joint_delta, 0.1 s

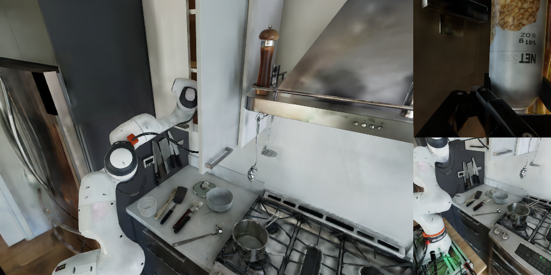R joints -121 -43 98 -62 -5 134 51, 807 56 700, 73 -62 -28, 65 76 0, 57. Camera -64 -490 988, 67 60 -44, 66 -75 0

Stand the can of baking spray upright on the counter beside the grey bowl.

R611523425428479492500460
